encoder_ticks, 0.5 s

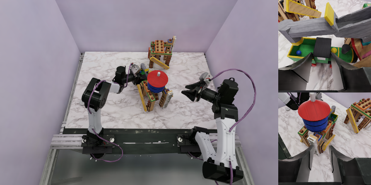R joints -13 39 50 -35 -61 -22, 215 -204 298, 62 75 -21, 77 -63 1, 40. L joints -22 115 57 46 40 10, 432 21 107, 45 -88 -16, -89 -46 -2, 45. Camera -161 69 939, 48 -3 -87, -1 -100 2
1905,2487,2612,1655,1353,1799,40,1795,3353,2693,2571,2508,2159,45

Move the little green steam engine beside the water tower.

1905,2487,2612,1655,1353,1799,39,1794,3341,2684,2551,2502,2156,0
